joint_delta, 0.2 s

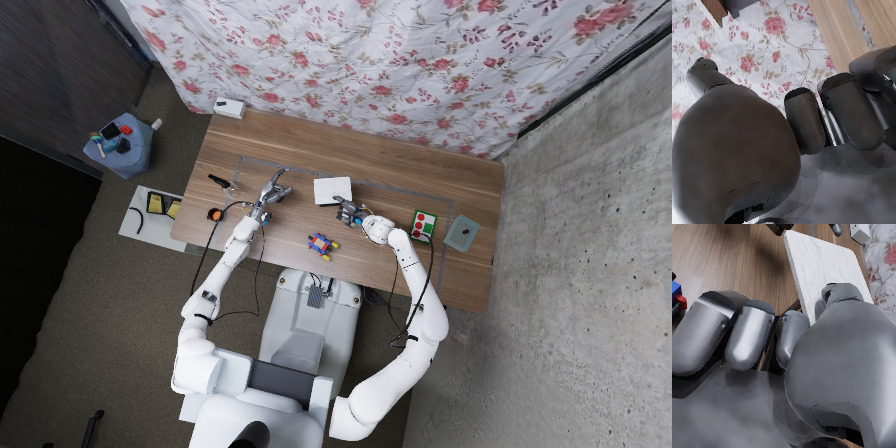R joints 3 -43 -65 -85 138 -39 -44, 629 4 195, 33 94 -8, 7 6 100, 16, tips -24 -157 232, -23 -179 231, 0 -139 141, 17 -145 132, 34 -150 121. L joints 46 32 23 -72 -36 -17 -3, 661 201 156, 43 -90 10, 84 36 -40, 97, tips -55 117 234, -58 232 229, -8 139 139, 10 147 132, 30 150 125. Camera 310 -83 1305, 19 5 -98, 25 -97 0

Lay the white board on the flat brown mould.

R510495478497501510513530t495512504i496486504 L500500500500500500500501
